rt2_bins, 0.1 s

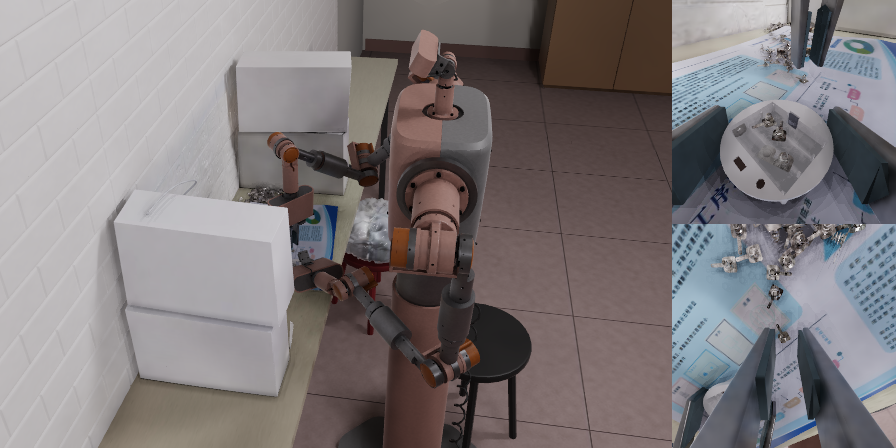R 396 -200 35, 1 0 -100, -64 -77 -1, 14. L 368 -112 20, 54 -76 -36, -82 -58 0, 64. Camera 23 1491 1279, 12 -82 -56, -99 -14 0

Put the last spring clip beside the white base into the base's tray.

0 127 129 125 128 128 127 208 128 128 128 128 128 128 61
